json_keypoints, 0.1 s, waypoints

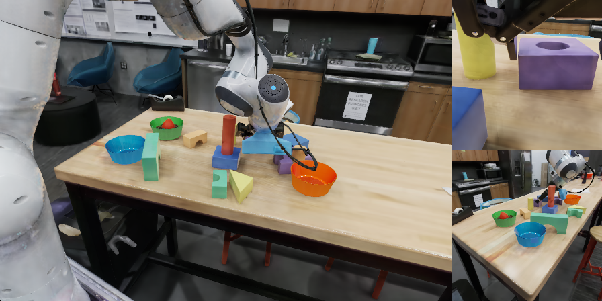R 664 -149 35, 64 29 -71, 43 -90 1, 88. Camera -130 -422 446, 78 39 -49, 46 -89 3
{"arm": {"points": [587.6, -184.6, 120.3, 640.8, -100.5, 34.3, 686.7, -197.9, 34.9]}}

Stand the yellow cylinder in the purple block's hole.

{"arm": {"points": [583.3, -175.7, 180.5, 636.2, -91.1, 94.6, 682.2, -189.5, 94.6]}}
